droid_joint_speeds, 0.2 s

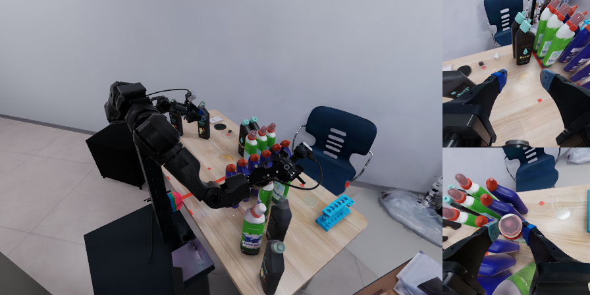R joints 31 38 -1 64 63 22 -55, 440 -262 237, 74 42 -52, 21 -88 -42, 32. L joints 19 -51 -8 118 -51 -3 29, 327 193 263, 84 -33 -42, -36 -93 1, 51. Camera -120 -639 784, 44 66 -60, 83 -55 0

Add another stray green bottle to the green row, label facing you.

[0.14, 0.10, 0.09, 0.40, 0.14, -0.39, -0.48, 1.00, 0.00, 0.00, 0.00, 0.00, 0.00, 0.00, 0.00, 0.45]
